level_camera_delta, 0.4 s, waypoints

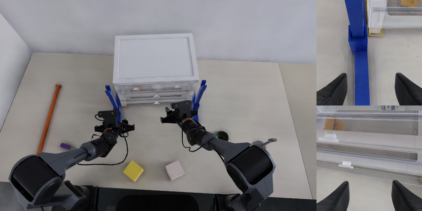R 66 841 367, -33 58 74, 94 16 30, 48. L -178 856 309, 2 76 65, 100 -4 2, 54. Camera 937, 0 91 41, 100 0 0

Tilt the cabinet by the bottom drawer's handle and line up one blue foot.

R451520505512519492499 L492510496499494504501
